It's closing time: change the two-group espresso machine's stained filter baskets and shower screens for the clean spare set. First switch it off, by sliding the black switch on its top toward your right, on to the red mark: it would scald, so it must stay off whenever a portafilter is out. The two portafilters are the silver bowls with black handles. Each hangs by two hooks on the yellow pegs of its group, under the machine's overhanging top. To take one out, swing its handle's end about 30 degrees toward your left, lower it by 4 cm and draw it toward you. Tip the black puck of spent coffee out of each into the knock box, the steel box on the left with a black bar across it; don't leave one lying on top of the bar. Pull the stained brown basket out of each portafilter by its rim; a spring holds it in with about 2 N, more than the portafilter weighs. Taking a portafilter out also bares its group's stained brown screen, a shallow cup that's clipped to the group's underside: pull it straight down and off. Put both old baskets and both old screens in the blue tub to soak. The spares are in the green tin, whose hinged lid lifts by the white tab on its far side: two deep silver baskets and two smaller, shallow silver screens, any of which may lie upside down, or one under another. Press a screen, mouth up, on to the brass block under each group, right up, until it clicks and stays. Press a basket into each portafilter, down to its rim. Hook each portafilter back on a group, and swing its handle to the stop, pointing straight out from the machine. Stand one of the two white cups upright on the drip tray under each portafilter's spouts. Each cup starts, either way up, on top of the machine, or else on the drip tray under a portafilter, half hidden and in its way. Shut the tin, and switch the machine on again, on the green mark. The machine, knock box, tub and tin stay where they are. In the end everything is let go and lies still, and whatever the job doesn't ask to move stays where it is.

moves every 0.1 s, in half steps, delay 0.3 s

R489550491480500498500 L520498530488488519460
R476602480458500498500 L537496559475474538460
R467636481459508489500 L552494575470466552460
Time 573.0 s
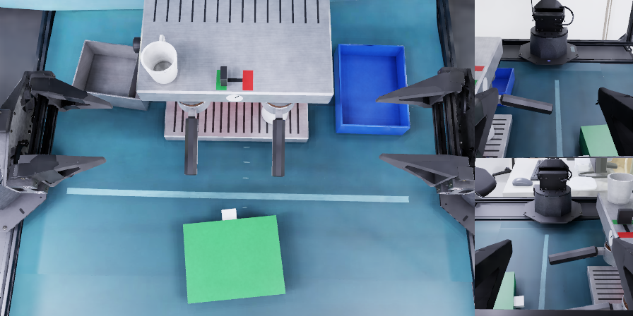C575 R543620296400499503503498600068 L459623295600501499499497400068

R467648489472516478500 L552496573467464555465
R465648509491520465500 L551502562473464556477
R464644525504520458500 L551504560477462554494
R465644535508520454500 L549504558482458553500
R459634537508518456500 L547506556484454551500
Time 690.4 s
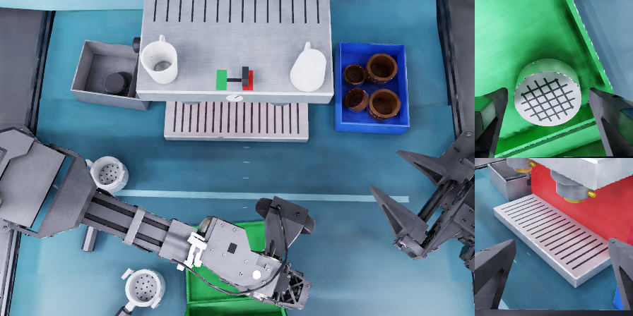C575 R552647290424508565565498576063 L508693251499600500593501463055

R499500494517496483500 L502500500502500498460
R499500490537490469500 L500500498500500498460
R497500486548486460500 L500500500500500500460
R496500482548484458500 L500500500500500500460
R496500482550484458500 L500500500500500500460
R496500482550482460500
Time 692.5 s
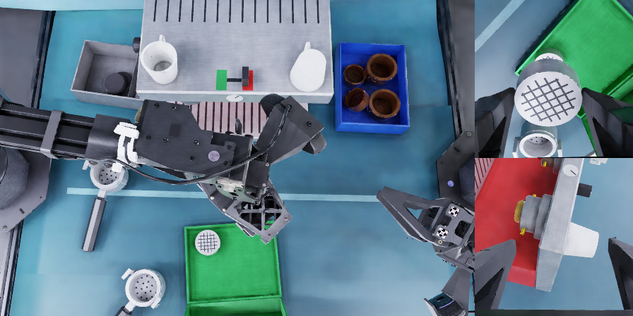C575 R550647281414512549475406478063 L499650280498600500571502430045

R492500481557486471500 L502488504
R471500482555494468500 L502490504
R451500482555504468500 L502492504
R413498485553518468500 L504496502
R385498486549526468500 L502498504
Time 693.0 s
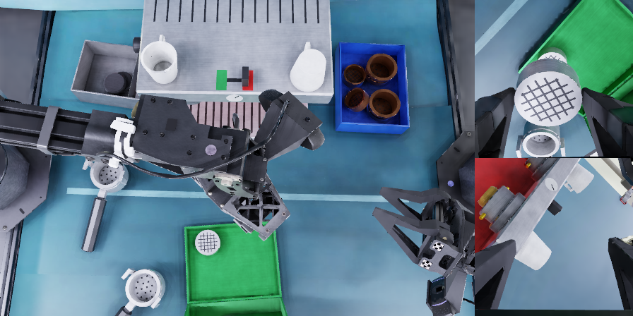C575 R548647277412513546458435437063 L498649279499600500571501430045

R361498486545526468500
R351496485543524465500
R347496485541516465500
R347494483537512467500
R399492489522506482500
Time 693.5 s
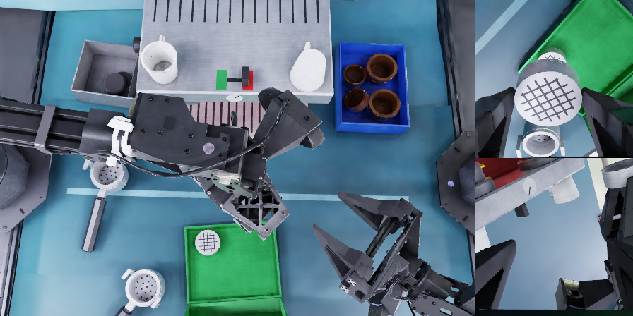C575 R528647275424514563436476427063 L498649280499600500571500430045

R450490496506504495500
R485488493
R493486493
R496488496
R496488496
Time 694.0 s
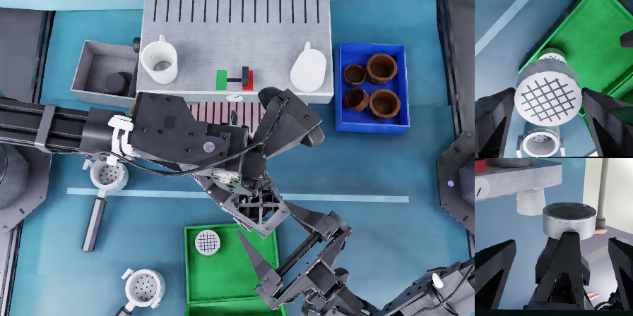C575 R506648274432513572428504431063 L498649280499600500571500430045

R496490496
R498490498
R500492498
R500492500
R500494500
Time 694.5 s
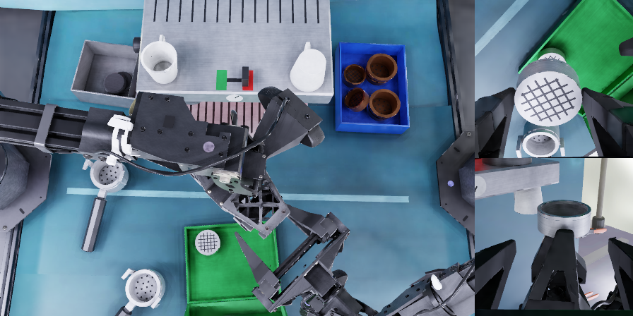C575 R505648273432513572428503431063 L498649280499600500571500430045

R500496500
hold
hold
hold
hold
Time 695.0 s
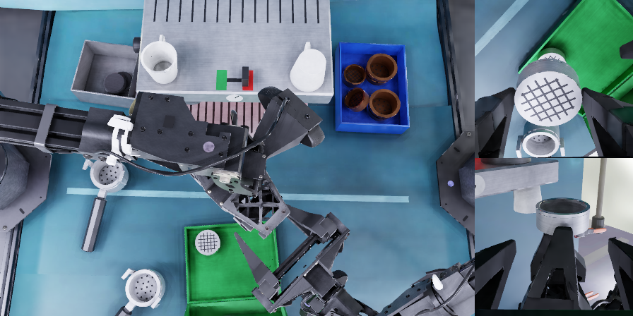C575 R505647273431513572428503431063 L498649280500600500571500430045

hold
R480500518500500502500
R463502537
R449506554498502504500
R445510560
R463512539
R480514518
R492514501
R496514500
